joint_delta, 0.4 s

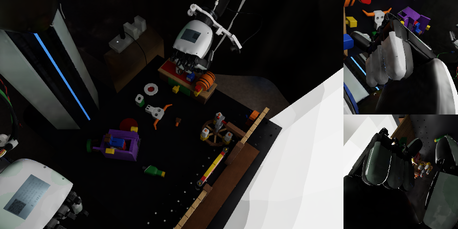R joints 28 -34 48 -29 -53 -50, 429 -281 215, -1 42 -91, -100 -2 0, 23, tips 38 96 70, 40 48 74, 24 75 5, 40 72 -8, 55 71 -20. L joints 16 -51 79 107 -68 -7, 402 197 108, -20 2 -98, 1 -100 -2, 14, tips 19 -92 79, 18 -51 80, 14 -73 18, 31 -74 7, 48 -74 -3. Camera 628 -214 665, -28 38 -88, 80 59 0

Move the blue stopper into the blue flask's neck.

R500500500500500500505t500499500i500501500 L512497500497509500486t500500500m500500500
